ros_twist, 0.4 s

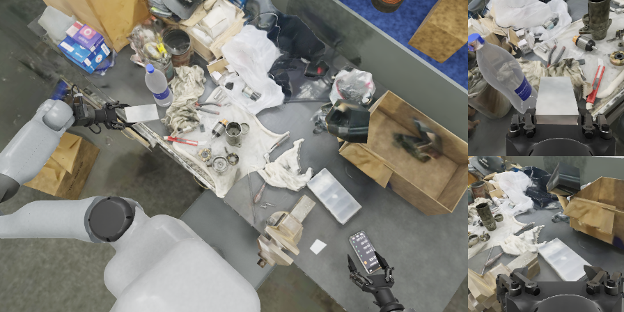R 379 -350 266, 50 63 -59, 73 -67 -10, 89. L 233 570 176, 65 -25 -72, -56 -80 -23, 60. Camera 145 -20 1322, 19 17 -97, 66 -75 0

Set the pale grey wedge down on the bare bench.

right_twist: {linear: {x: 0.027, y: 0.065, z: 0.023}, angular: {x: -0.09, y: -0.02, z: 0.06}}
right_gripper: {position: 0.089}
left_twist: {linear: {x: 0.037, y: -0.134, z: 0.052}, angular: {x: 0.12, y: -0.01, z: -0.31}}
left_gripper: {position: 0.044}
